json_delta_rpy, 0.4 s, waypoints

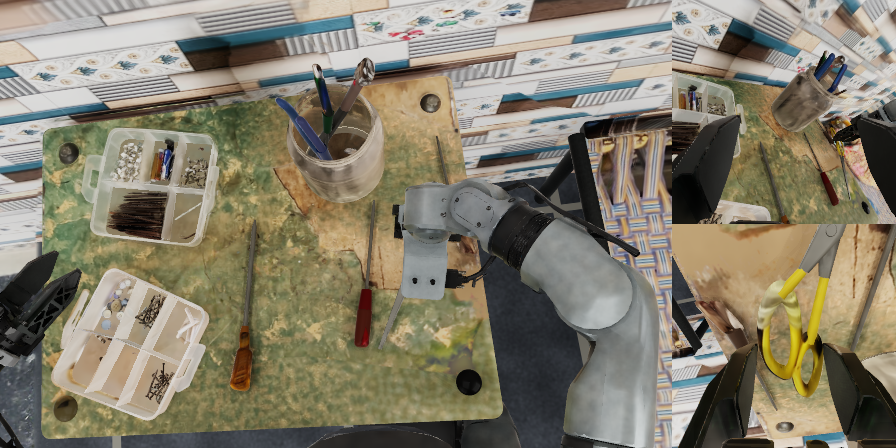R 320 -52 64, 8 1 -100, 19 98 3, 41. L 279 347 232, 76 -63 -16, -43 -67 60, 72. Camera 148 -9 848, 24 9 -97, -7 -99 -11

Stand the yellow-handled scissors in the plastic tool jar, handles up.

{"right": {"position": {"x": 84.9, "y": -23.7, "z": 90.2}, "rotation": {"roll": -4.5, "pitch": -24.3, "yaw": 12.9}, "grip": 0.00}, "left": {"position": {"x": 0.0, "y": -0.1, "z": 0.1}}}
